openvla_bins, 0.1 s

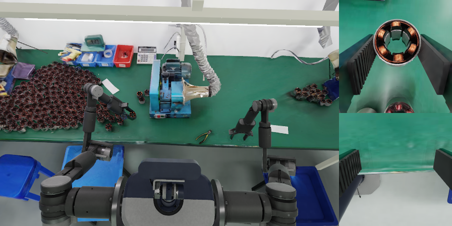R 426 161 1272, -1 58 81, 100 6 -3, 74. L -237 15 1291, 52 42 74, 7 85 -53, 43. Camera 1187, 1 -53 -85

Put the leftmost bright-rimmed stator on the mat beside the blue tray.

128 128 128 128 128 128 251 137 142 129 128 130 133 0
